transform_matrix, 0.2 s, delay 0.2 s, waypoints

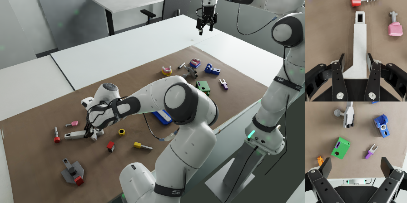R 538 -416 350, -11 -3 -99, -3 -100 3, 87. L 522 454 33, 20 47 -86, 91 -42 -1, 50. Camera -175 522 868, 57 -42 -70, -59 -81 0
right matrix: 0.994 -0.032 -0.105 0.538 -0.036 -0.999 -0.029 -0.416 -0.104 0.032 -0.994 0.350; gripper: 0.087
left matrix: 0.369 0.907 0.204 0.522 0.778 -0.421 0.466 0.454 0.508 -0.013 -0.861 0.033; gripper: 0.050

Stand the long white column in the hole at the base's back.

left matrix: 0.382 0.899 0.214 0.533 0.776 -0.438 0.455 0.458 0.502 -0.008 -0.865 0.022
